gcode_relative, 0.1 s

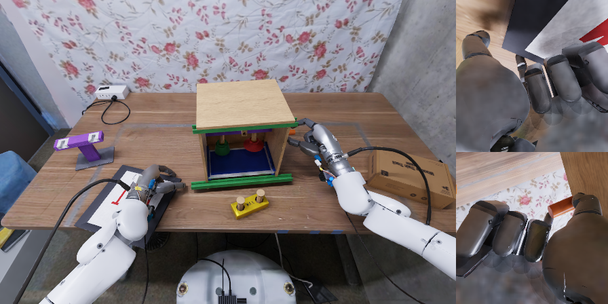R 571 -178 122, 57 65 -50, -82 49 -30, 38, tips -61 -140 229, -58 -187 231, -20 -142 134, -1 -145 130, 17 -145 120. L 457 207 11, 25 -44 -86, 74 66 -13, 48, tips -81 139 217, -81 200 217, -35 150 115, -16 152 116, 7 157 113. Camera 42 28 609, 68 1 -74, 0 -100 -1

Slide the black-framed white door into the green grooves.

T1 G91 G1 X0.0 Y0.0 Z0.0 A0.0 B0.0 C0.0 S39.7
T2 G91 G1 X-1.5 Y0.4 Z0.0 A0.0 B0.0 C0.0 S50.0
